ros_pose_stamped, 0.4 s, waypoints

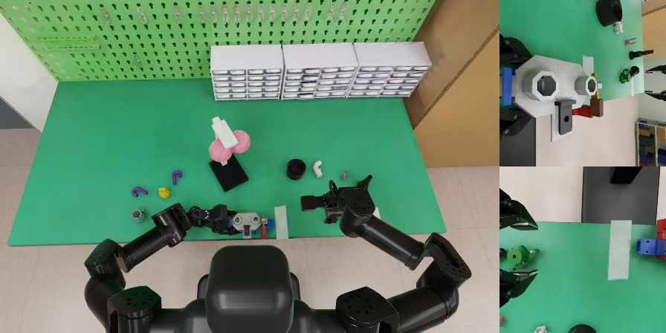R 396 -296 115, 6 5 -100, 100 7 7, 56. L 376 40 25, 3 -82 -57, -100 -3 -1, 56. Camera 28 -7 1248, 45 0 -89, 0 -100 0
right_pose: {position: {x: 0.3959, y: -0.2959, z: 0.1150}, orientation: {x: 0.682, y: 0.730, z: 0.039, w: 0.006}}
right_gripper: {position: 0.0563}
left_pose: {position: {x: 0.3759, y: 0.0403, z: 0.0252}, orientation: {x: 0.635, y: -0.619, z: 0.334, w: 0.320}}
left_gripper: {position: 0.0560}

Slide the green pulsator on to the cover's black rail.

right_pose: {position: {x: 0.4051, y: -0.3417, z: 0.0950}, orientation: {x: 0.829, y: 0.559, z: 0.020, w: -0.001}}
right_gripper: {position: 0.0578}
left_pose: {position: {x: 0.3759, y: 0.0404, z: 0.0252}, orientation: {x: 0.635, y: -0.619, z: 0.334, w: 0.320}}
left_gripper: {position: 0.0434}
